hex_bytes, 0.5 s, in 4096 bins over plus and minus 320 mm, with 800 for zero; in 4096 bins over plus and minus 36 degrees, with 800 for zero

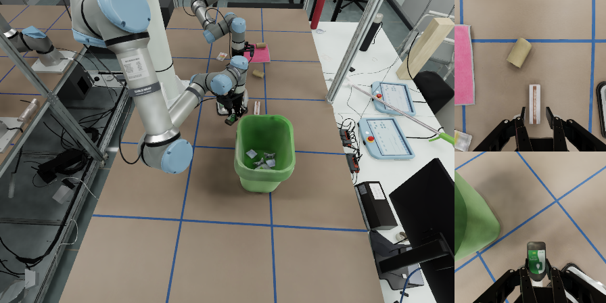R 24 903 841, -7 99 -8, -77 0 63, 40. L 58 959 1293, 0 100 0, -5 0 -100, 49. Camera 1021, -1 82 57, 100 1 0

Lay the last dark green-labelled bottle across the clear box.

7DB8187FD81E8037A2AD980080080080080080070E
